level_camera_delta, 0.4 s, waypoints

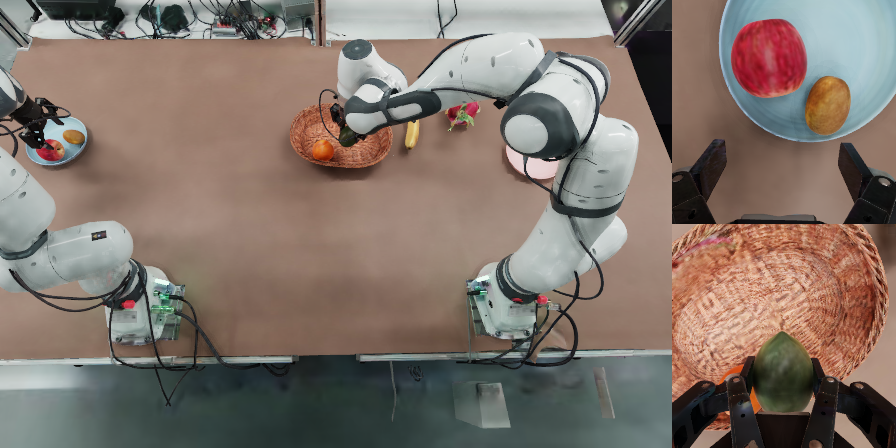R 57 981 699, 0 100 2, 81 1 -58, 54. L -878 997 698, 1 100 1, 5 -1 100, 85. Camera 1101, 1 93 37, 100 -1 0

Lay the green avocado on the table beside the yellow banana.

R581496468497476500460 L579489490499520501499
